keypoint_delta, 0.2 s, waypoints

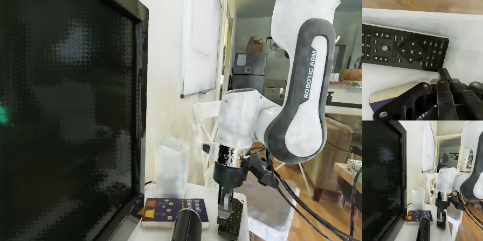R 124 367 418, -5 100 -4, -22 -5 -97, 0. Camera 420, 1 23 97, 100 -4 0

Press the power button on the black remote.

R499512498499500497501500506
